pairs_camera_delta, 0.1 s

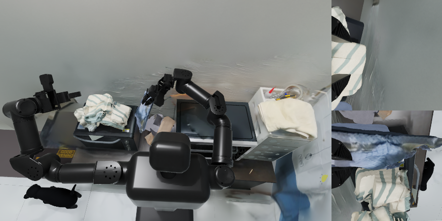R -135 -51 1156, -61 47 64, -79 -42 -44, 10. L -527 -91 1045, 15 -22 96, 97 -17 -19, 54. Camera 1421, 2 -52 -85

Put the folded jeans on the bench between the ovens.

R: position x=-3 y=+18 z=+31 rotation rx=-0.8 ry=+1.6 rz=-1.0 grip=-10 | L: position x=+0 y=+0 z=+0 rotation rx=+0.1 ry=+0.0 rz=+0.0 grip=+1
